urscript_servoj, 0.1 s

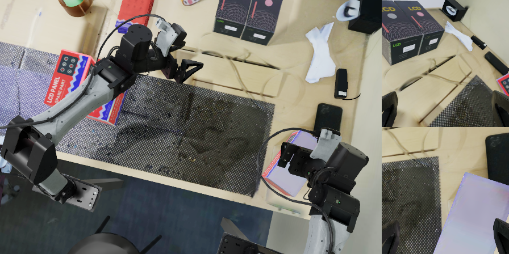R joints -6 77 69 -53 -14 -4, 329 -303 197, 49 19 -85, 8 -98 -17, 97. L joints -19 107 80 -4 28 -9, 482 66 205, 57 -69 -45, -58 -73 37, 97. Camera 171 -45 1035, 14 5 -99, 33 -94 0
servoj([-0.0990, 1.3450, 1.2023, -0.9224, -0.2374, -0.0703]) # right
rq_move(2) # right
servoj([-0.3235, 1.8716, 1.4031, -0.0718, 0.4880, -0.1592]) # left
rq_move(3) # left

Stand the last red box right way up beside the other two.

servoj([-0.1665, 1.2682, 1.0567, -0.8404, -0.1710, 0.1089]) # right
rq_move(0) # right
servoj([-0.3849, 1.8409, 1.2869, 0.1842, 0.6304, -0.1921]) # left
rq_move(0) # left
